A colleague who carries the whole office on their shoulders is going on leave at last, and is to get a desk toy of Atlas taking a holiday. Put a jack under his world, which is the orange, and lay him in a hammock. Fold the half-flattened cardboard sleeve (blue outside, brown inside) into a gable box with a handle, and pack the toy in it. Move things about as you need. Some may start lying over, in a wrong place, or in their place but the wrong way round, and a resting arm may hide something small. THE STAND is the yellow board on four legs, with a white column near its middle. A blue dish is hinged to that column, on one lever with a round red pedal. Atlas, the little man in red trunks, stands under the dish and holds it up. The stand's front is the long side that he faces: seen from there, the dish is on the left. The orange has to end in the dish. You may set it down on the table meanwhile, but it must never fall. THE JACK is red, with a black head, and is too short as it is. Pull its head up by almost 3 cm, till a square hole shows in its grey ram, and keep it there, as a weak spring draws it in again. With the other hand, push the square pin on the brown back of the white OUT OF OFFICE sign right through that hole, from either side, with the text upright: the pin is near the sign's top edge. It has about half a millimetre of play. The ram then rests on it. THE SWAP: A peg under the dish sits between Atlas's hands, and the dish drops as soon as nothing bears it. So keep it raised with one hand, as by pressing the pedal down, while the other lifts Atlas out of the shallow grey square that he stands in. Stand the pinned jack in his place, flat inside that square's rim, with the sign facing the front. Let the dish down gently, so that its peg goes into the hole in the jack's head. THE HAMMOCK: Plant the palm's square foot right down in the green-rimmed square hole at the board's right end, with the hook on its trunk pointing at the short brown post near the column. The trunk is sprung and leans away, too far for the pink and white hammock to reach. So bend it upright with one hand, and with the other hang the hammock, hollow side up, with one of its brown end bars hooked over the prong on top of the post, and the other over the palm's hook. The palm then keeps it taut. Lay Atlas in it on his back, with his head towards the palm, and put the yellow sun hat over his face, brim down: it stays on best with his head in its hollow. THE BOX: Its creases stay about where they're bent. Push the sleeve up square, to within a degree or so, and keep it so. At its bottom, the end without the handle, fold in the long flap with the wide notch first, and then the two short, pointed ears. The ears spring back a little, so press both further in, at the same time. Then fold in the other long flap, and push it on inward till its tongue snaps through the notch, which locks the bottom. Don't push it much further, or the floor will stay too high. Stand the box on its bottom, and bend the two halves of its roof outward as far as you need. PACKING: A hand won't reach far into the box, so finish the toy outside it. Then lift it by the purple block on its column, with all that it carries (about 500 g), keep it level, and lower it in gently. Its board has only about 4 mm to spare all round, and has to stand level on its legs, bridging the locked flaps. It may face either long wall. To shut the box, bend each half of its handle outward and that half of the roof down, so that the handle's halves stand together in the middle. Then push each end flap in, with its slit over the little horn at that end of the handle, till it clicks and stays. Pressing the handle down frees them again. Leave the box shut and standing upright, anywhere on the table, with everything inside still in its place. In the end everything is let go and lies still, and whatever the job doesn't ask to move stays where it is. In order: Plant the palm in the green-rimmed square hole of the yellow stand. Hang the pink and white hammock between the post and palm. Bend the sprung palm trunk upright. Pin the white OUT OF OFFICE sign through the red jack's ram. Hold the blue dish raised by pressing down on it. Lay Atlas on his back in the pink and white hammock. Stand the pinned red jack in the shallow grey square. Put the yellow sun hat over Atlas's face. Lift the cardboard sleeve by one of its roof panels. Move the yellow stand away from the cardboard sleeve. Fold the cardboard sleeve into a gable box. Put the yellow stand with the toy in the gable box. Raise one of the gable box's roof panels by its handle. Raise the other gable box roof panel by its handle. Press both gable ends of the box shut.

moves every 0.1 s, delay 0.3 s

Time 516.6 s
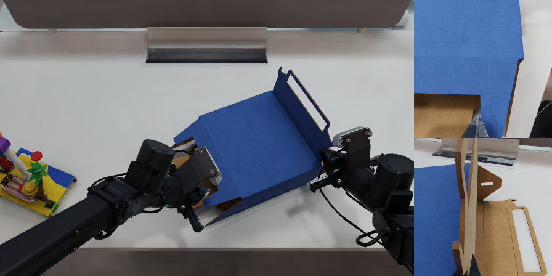C558 R558677353459539583591508541003 L498684331564570532543502410000

L509497495500504497500
L509497495500504497500
L509497495500504497500
L509497495500504497500
L509497495500504497500
L507498497500503497500
L505499498
L503500499
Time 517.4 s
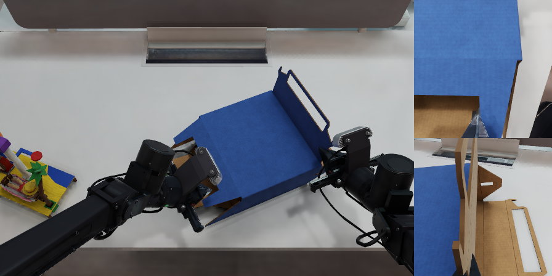C558 R558677353459539583591508541003 L499683331565569531542502409000

L502501499
L502501499
L502501499
L502501499
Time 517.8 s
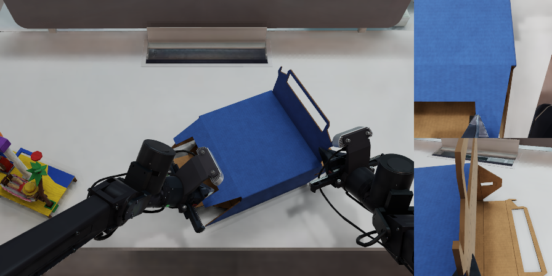C558 R558677353459539583591508541003 L500682331567568531540502409000

L501501499
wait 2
R500501500
R500502500
R499502502 L500502501
R498502503 L499503504
R497502504 L499503505
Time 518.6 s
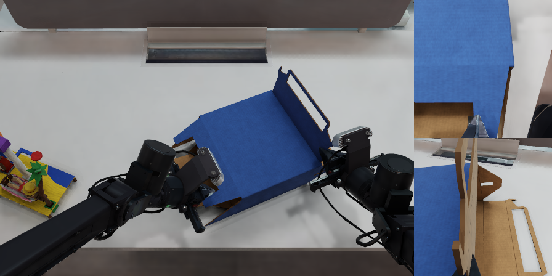C558 R558677354459538583591508541003 L500682331567568530540501408000

R497502504 L499503506
R498502504 L499500505
R498502504 L500498503
R499502503 L500497502
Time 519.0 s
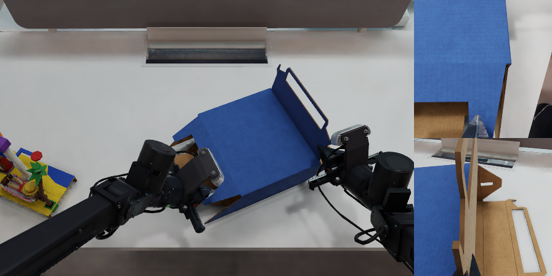C558 R557677355459538583591508541003 L500684331567568529540500408000

R499502501 L500498501
R500502500 L500498501
R500502499 L500498502
R500502499 L500498501
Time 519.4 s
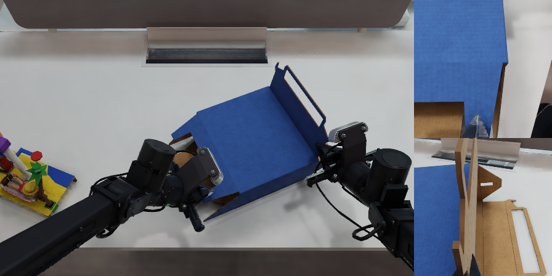C558 R557677356459538583591507541003 L500684332567568529540500408000

R500502499 L500498501
R500502499 L500498501
R500502499 L500498501
R500502499 L500498501
R500502499 L500498501
R500502499 L500498501
L500498501
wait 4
R500505500
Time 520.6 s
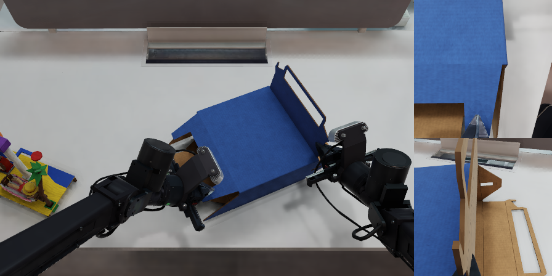C558 R557677357459538583591508541003 L500684332567568530540501408000

R500510500
R499509502 L499501502
R499508503 L498502505
R499509503497500500498 L498502506
R498509503496500499498 L499505505
R498509503496500499498 L499505505500500501500
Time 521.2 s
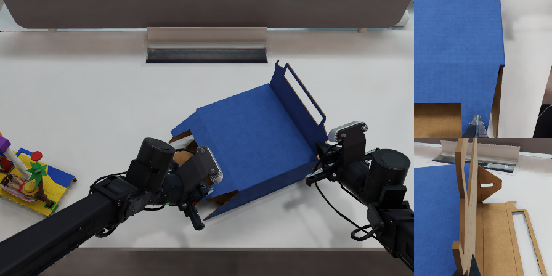C558 R556677357459536584591508541003 L500684333567567530540501408000

R499510503496500499498 L498505505
R499510501497500500498 L501512505
R500509499497500500498 L505520504
R501510498497500499498 L510523504
